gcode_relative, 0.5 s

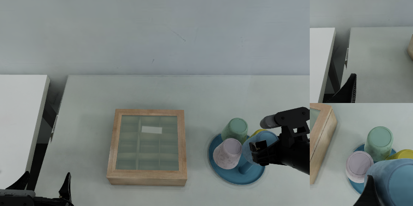R 228 -264 226, 56 12 -82, 22 -98 0, 61. L 174 286 156, 94 -2 -33, -4 -100 -5, 100. Camera 3 5 763, 55 0 -84, -1 -100 -1

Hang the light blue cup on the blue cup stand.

T1 G91 G1 X-3.1 Y-10.7 Z-0.7 A0.3 B0.4 C-1.0 S47.7
